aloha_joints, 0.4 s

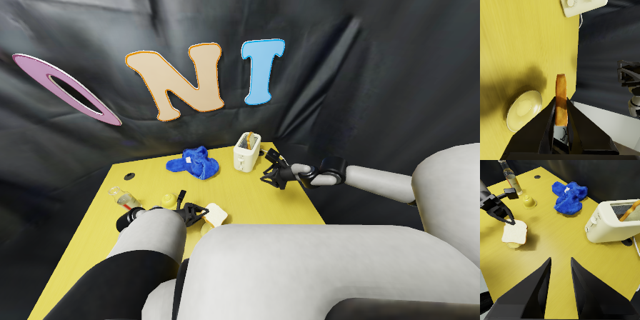R joints -23 71 -51 -140 39 28 -8, 405 -39 241, 36 68 -64, 89 -46 1, 32. L joints 39 30 38 -126 68 85 -33, 307 210 113, 37 -81 -44, 8 -45 89, 15. Torso joints 709. Base. Camera 62 61 688, 70 0 -72, 1 -100 0
[0.685, 0.523, 0.656, -2.196, 1.190, 1.490, -0.572, 0.17, -0.399, 1.233, -0.886, -2.435, 0.680, 0.482, -0.137, 0.36, 0.709, 0.000, 0.000, 0.000]

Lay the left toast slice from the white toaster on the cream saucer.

[0.749, 0.660, 0.650, -2.148, 1.311, 1.410, -0.570, 0.15, -0.399, 1.233, -0.886, -2.435, 0.680, 0.482, -0.137, 0.37, 0.709, 0.000, 0.000, 0.000]
